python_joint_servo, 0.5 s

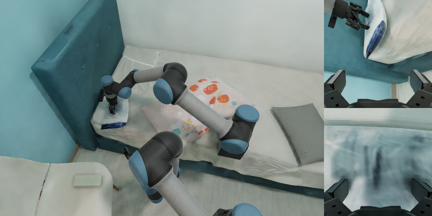R joints -197 -23 57 -124 -90 -27, 821 -360 440, 0 0 -100, 18 -98 0, 85. L joints -211 -24 115 -249 -104 72, 586 -22 518, 64 -67 -37, -52 -4 -85, 85. Camera 275 479 1679, 14 -59 -80, -97 -23 0
right.servo_j([-3.437, -0.400, 0.995, -2.167, -1.572, -0.474])
right.gripper.move(0.085)
left.servo_j([-3.687, -0.412, 2.001, -4.342, -1.813, 1.256])
left.gripper.move(0.085)

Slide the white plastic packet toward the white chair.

right.servo_j([-3.396, -0.451, 1.119, -2.233, -1.570, -0.407])
left.servo_j([-3.672, -0.312, 1.866, -4.369, -1.880, 1.312])
